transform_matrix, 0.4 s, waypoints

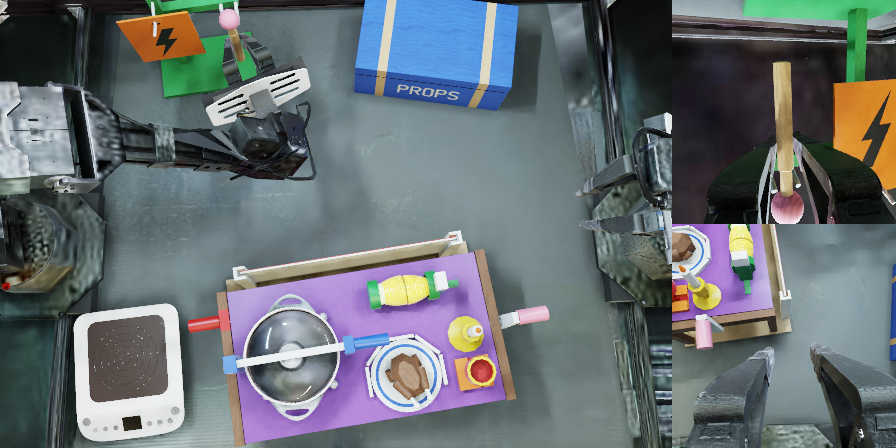R -6 -268 272, -2 70 -71, 100 3 1, 28. L 290 158 124, 88 37 -29, -39 92 1, 12. Camera -163 12 949, 21 1 -98, -2 -100 -1
right matrix: -0.030 0.999 -0.016 -0.006 0.711 0.033 0.702 -0.268 0.703 0.010 -0.712 0.272; gripper: 0.028
left matrix: -0.276 -0.388 0.879 0.290 -0.103 0.922 0.374 0.158 -0.956 0.013 -0.294 0.124; gripper: 0.012

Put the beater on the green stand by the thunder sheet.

right matrix: -0.031 0.999 -0.015 -0.005 0.710 0.033 0.703 -0.268 0.703 0.011 -0.711 0.272
left matrix: -0.275 -0.386 0.881 0.303 -0.102 0.922 0.373 0.159 -0.956 0.012 -0.293 0.121; gripper: 0.000
